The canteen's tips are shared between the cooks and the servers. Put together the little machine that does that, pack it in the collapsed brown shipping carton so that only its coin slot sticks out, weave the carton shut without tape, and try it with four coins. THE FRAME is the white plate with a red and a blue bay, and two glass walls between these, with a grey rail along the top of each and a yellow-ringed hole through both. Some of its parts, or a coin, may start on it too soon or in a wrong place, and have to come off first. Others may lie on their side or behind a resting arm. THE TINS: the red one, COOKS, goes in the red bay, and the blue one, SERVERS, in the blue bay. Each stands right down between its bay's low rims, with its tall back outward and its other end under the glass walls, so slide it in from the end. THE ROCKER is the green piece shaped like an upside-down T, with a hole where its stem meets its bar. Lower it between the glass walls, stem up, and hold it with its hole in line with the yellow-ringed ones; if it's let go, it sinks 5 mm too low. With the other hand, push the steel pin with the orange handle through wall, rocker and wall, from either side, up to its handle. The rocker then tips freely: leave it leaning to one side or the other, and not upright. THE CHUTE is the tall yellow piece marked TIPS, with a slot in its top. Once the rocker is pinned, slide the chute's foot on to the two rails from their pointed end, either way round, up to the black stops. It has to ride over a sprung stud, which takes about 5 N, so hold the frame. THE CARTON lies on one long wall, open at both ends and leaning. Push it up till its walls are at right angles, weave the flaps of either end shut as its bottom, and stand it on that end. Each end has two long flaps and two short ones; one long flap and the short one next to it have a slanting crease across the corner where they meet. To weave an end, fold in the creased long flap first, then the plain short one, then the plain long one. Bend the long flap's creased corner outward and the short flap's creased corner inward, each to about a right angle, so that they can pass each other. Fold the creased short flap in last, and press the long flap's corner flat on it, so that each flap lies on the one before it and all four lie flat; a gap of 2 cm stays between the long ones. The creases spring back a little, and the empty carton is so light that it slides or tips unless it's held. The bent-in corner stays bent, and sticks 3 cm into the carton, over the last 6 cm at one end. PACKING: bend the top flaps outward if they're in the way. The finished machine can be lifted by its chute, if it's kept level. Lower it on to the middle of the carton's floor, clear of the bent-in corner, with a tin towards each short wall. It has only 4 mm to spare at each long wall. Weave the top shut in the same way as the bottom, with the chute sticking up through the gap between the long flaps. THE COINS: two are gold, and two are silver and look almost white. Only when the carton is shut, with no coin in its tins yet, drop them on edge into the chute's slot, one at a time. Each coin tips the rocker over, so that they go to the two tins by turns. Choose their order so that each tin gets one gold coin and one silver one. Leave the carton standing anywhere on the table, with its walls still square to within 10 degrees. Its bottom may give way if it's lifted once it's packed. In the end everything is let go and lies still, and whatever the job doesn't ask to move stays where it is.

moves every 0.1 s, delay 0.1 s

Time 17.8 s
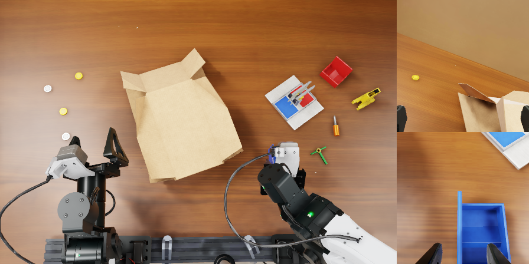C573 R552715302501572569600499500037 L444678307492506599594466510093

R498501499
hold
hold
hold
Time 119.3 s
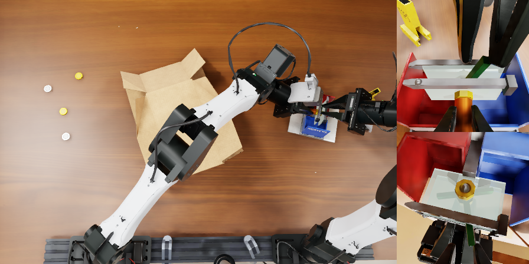C573 R581701333435569531477521405017 L578710336585549479475502403014

R511485502504500499500
R516468504505500497500
R525461507507502496500
R531463508508504494500
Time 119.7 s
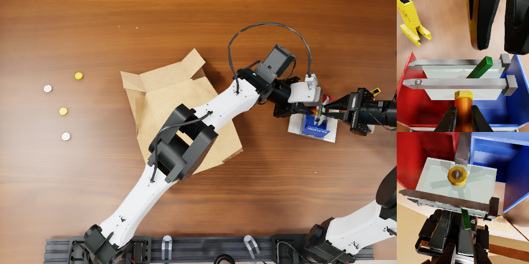C573 R581699331433569529477517404017 L578710336584549479475502403014

R536485508501509495514
R540502510495514496514
R550511513490522496525
R560518514484530497519
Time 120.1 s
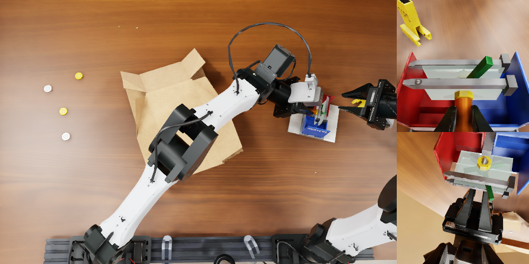C573 R590689334439570537469522407034 L578710336584549479475502403014

R566523514481536498529
R568526512480540499520
R565528509480540500520
R562528507481539501511
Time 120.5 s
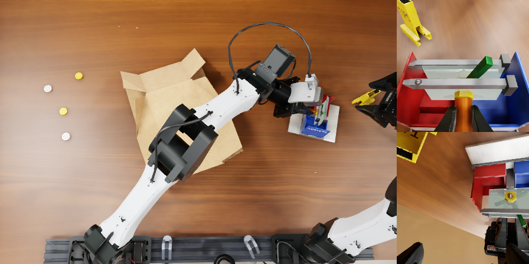C573 R606693339453576545441511420069 L578710336584549479475502403014

R553526507484534501506
R546524507487529500500
R532527509491521500500
R522531510493514499500
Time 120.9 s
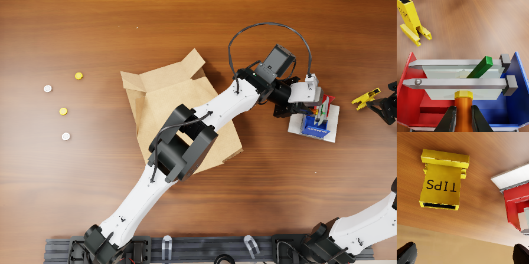C573 R617698342465581547421501438078 L578710336584549479475502403014

R516528505494509499500
R512524499494506500500
R509520497494504500500
R508519496495503500500
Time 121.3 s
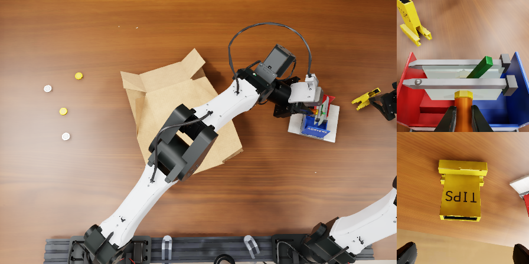C573 R621701345470582549415501447078 L578710336584549479475502403014

R509519496495503499500
R509519496495502499500
R508519496495502499500
R508519496495502499500
